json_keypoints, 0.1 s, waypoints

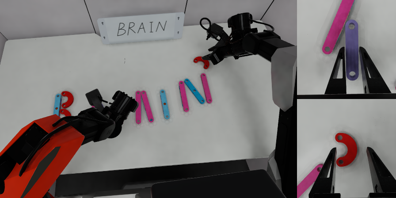R 523 -239 53, 43 43 -79, 71 -71 0, 45. L 308 187 42, 56 25 -79, 39 -92 0, 21. Camera 61 52 712, 40 -4 -91, -10 -99 0
{"right": {"points": [471.3, -290.7, 148.3, 500.4, -215.8, 53.5, 546.4, -261.9, 53.5]}, "left": {"points": [240.8, 157.5, 136.6, 316.6, 168.1, 41.9, 300.4, 205.8, 42.0]}}

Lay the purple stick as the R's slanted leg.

{"right": {"points": [470.7, -290.8, 147.4, 500.2, -215.6, 52.7, 546.7, -262.6, 53.0]}, "left": {"points": [240.5, 157.1, 118.5, 313.8, 173.4, 23.7, 302.1, 200.6, 24.0]}}
